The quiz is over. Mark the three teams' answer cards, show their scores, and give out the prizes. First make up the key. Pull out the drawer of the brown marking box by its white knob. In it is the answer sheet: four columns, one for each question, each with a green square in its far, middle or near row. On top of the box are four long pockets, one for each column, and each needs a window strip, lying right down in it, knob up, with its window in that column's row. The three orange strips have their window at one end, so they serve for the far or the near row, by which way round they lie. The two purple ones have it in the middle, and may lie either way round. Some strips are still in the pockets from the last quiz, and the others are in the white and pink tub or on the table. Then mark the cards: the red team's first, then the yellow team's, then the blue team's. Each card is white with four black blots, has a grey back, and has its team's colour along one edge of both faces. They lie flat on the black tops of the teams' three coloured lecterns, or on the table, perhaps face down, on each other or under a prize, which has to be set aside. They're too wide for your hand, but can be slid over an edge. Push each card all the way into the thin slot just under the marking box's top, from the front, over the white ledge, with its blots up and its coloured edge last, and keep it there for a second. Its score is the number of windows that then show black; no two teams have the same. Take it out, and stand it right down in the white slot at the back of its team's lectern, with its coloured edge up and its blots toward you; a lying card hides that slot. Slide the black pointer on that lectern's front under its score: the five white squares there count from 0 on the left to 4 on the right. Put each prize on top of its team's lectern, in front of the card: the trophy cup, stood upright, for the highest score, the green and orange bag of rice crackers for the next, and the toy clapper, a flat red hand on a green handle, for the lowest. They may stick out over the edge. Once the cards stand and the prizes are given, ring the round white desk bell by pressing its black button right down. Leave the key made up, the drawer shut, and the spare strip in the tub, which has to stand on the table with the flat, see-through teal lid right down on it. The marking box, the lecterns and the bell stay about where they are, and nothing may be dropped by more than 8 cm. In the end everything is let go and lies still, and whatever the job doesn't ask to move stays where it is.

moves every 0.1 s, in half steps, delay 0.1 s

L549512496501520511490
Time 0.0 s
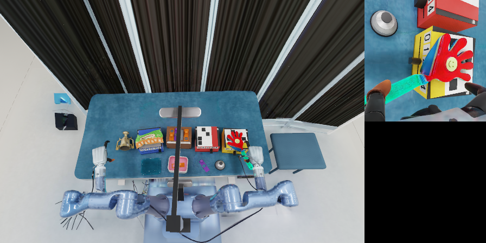C563 R595801349469584544499454589102e613731274 L382797348537579548474459587105e375729269

L596524492501538524490
L623530490502548527488
L620526490503548525494
L620526490502548527491
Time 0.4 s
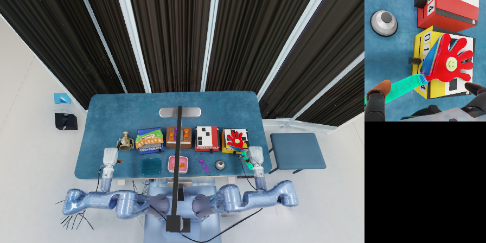C563 R595801349469584544499454589102e613731274 L403803346535586538509457590090e376733273

L620528490502546527494
L621530489500546526490
L624528488500548526493
L623528490500548526490
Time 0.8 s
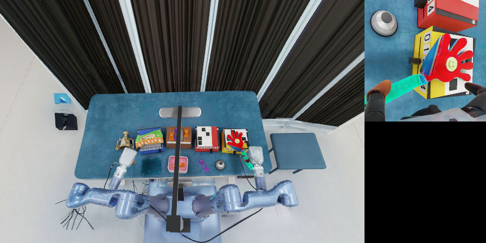C563 R595801349469584544499454589102e613731274 L430809344525593528550463578074e379736282

L624528488500548526494
L622528487500548526491
L624528485500548526493
L622528487500548526490
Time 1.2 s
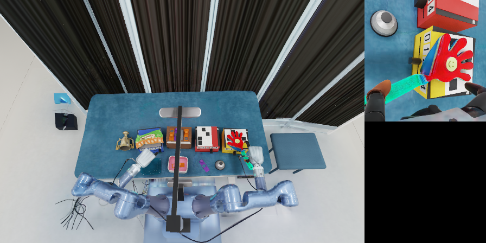C563 R595801349469584544499454589102e613731274 L454815342515596522580475555060e384736296

L624528488500548526494
L623526490500548526491
L624526485499548527494
L622526487500546528491
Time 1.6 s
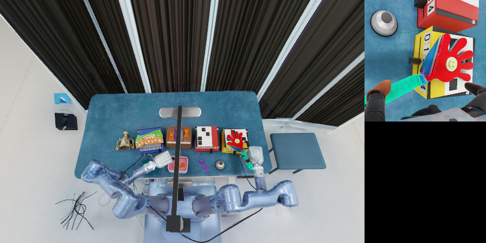C563 R595801349469584544499454589102e613731274 L475820340503598520595491529048e394736309

L624526485499546527494
L625528484499548527490
L622528487502548527493
L573516491500528516500
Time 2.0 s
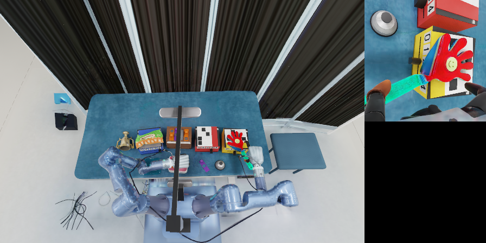C563 R595801349469584544499454589102e613731274 L501826337491597521599511494033e412733323

L522504497501510506500
L497504500
hold
hold
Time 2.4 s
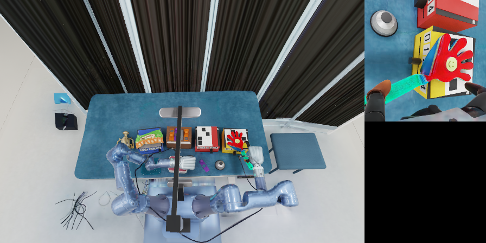C563 R595801349469584544499454589102e613731274 L502826337490597521599512492033e418733326

L499516504
L499532504
L500538500
L501538498
L500538500
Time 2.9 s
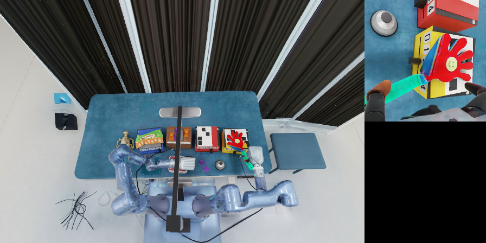C563 R595801349469584544499454589102e613731274 L502834337489597521599513492033e420738326

L500538500
L500522500501500498469
L503506500501500498469
L502500501501500498495
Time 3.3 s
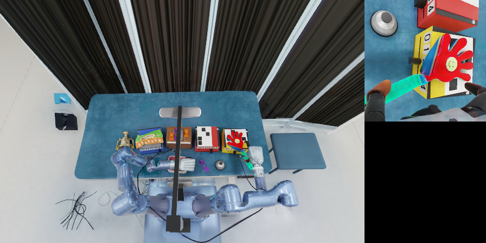C563 R595801349469584544499454589102e613731274 L502838337490597522599512492001e421741325

hold
hold
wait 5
L500480500
L500460500
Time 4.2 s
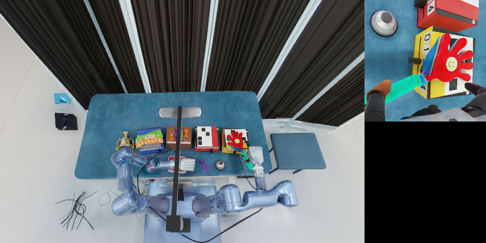C563 R595801349469584544499454589102e613731274 L502837337490597522599512492001e420740325

L503446500
L502446501
L500468500
L502488501
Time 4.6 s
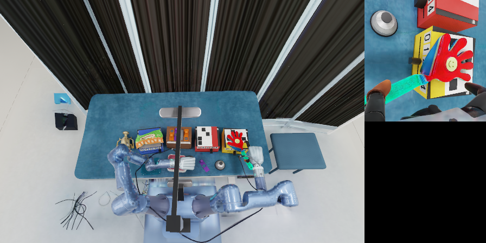C563 R595801349469584544499454589102e613731274 L502828338490597522599512492001e418735326

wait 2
L501498498
L501498498
L503498500
hold
L449496500500494500500
L396496502500490500500
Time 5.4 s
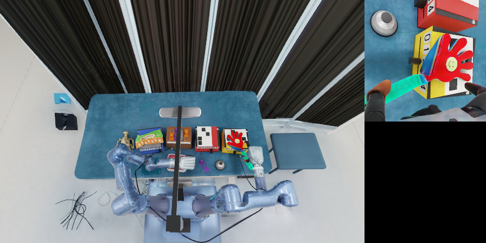C563 R595801349469584544499454589102e613731274 L500827337490597522599511493001e415733324

L365500503499486502500
L368496505502488501500
L368496505502488501500
L368496505503488500500
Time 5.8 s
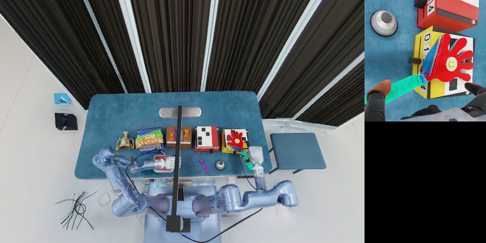C563 R595801349469584544499454589102e613731274 L470828337488597520599512503002e401727318

L367496507503488500500
L367496507502488501500
L367496507503488502500
L367496507503488502500
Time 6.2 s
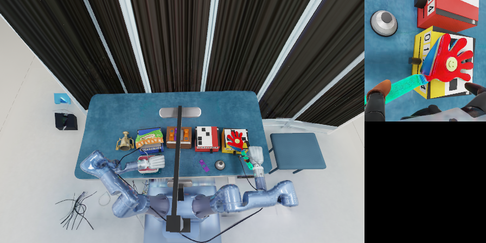C563 R595801349469584544499454589102e613731274 L447827338486597519599512511002e393724311

L367498504502488501500
L367498504502488501500
L375506503502488501500
L384512502502490501500
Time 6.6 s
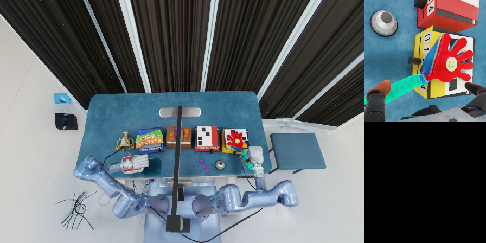C563 R595801349469584544499454589102e613731274 L421827339484597518597512520002e388726305

L432534499
L473554499
L502550497
L503538500
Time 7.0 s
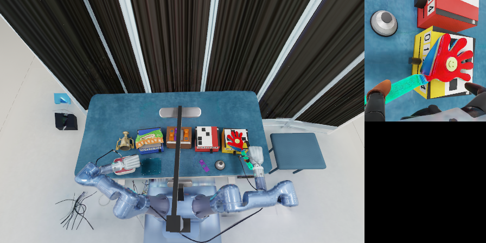C563 R595801349469584544499454589102e613731274 L411836339483597518597513522002e386736301

L504518501
L502506501
hold
hold
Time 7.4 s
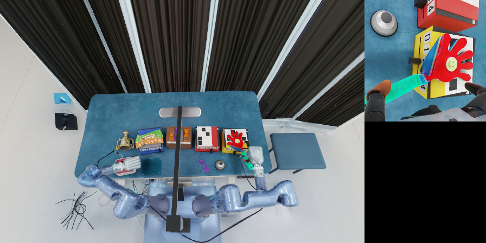C563 R595801349469584544499454589102e613732274 L412838339483597518597513521002e387739300

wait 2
R451510507506486487490 L500498500501498498531
R403522513510472475490 L500500500501498498531
R371524515513464474486 L500500500500500500520
R376524515512466472491 L500500500500500500506
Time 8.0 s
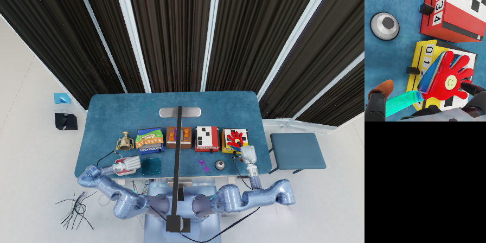C563 R578805351478587545473450583086e611739278 L412838339484597518597511522024e387739300

R376522512512464472489
R374524508512462472493
R374524505512460472491 L500476500
R374522502511458470494 L500452500
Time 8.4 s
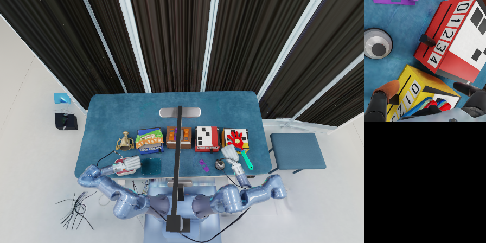C563 R556809353484587547446452569072e608745286 L412836339485597518597511522024e386737299

R376520502513458467492 L499436504501484493500
R376522499513458467495 L498434506501470483500
R374524498510458467495 L501440508501456473500
R373524499510458467500 L503448510502448468500
